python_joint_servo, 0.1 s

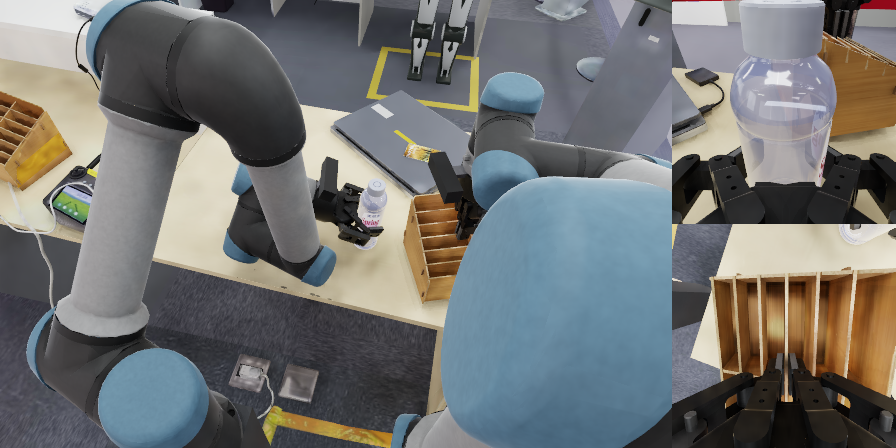R joints -182 -92 124 -121 -90 -112, 420 -126 136, 0 0 -100, 93 36 0, 4. L joints -198 -50 132 -217 -143 38, 461 33 68, 16 -89 -42, -98 -18 0, 41. Camera -120 -5 753, 62 14 -77, 22 -98 0
right.servo_j([-3.172, -1.608, 2.160, -2.119, -1.567, -1.961])
right.gripper.move(0.004)
left.servo_j([-3.458, -0.874, 2.298, -3.793, -2.498, 0.666])
left.gripper.move(0.041)

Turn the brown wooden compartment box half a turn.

right.servo_j([-3.172, -1.612, 2.157, -2.117, -1.567, -1.951])
right.gripper.move(0.000)
left.gripper.move(0.003)
